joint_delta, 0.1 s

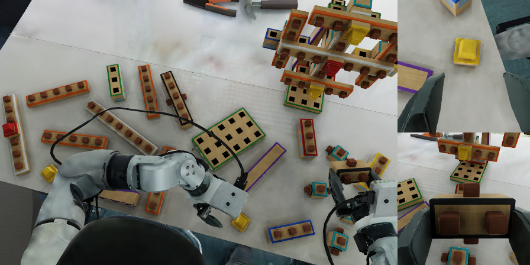R joints 26 -106 22 -14 96 -42 11, 295 -279 143, 90 29 -31, 30 -95 0, 63. L joints -64 30 -60 -22 -29 59 -47, 181 -71 51, -22 -60 -77, -95 31 3, 56. Camera 90 -33 687, 37 9 -92, 24 -97 0

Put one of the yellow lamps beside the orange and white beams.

R500500500500500500500459 L493497503495502495498501
